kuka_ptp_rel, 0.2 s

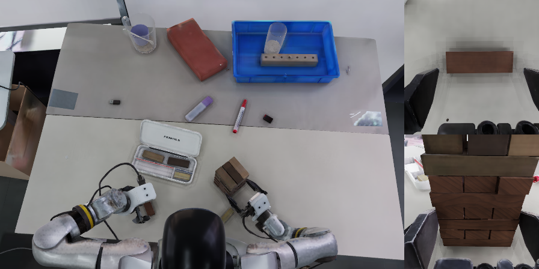R joints -29 -66 100 8 41 -66 -23, 227 -115 35, 75 64 -15, 65 -76 -1, 70. L joints -41 98 -62 -40 -55 38 -22, 171 169 32, 12 -34 -93, -91 -42 3, 80. Camera -16 -16 1086, 37 1 -93, 1 -100 0

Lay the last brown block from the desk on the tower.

R: GRIP(56.7)
L: PTP_REL {A1 0.19, A2 -3.27, A3 -0.77, A4 1.06, A5 0.65, A6 1.35, A7 1.86}
L: GRIP(81.2)
